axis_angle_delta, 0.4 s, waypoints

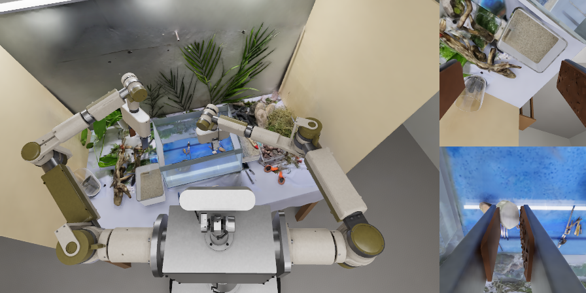R 533 43 146, 6 1 -100, -26 97 0, 16. L 452 354 327, -17 15 -98, -70 -72 1, 80. Camera -148 -18 1255, 52 3 -85, 1 -100 -2

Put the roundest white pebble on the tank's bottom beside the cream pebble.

right position: -0.4 0.0 -9.3; rotation: 0.08 1.00 0.04 0.8; gripper: 1.2
left position: 0.0 -0.3 0.0; rotation: 0.04 1.00 0.04 0.2
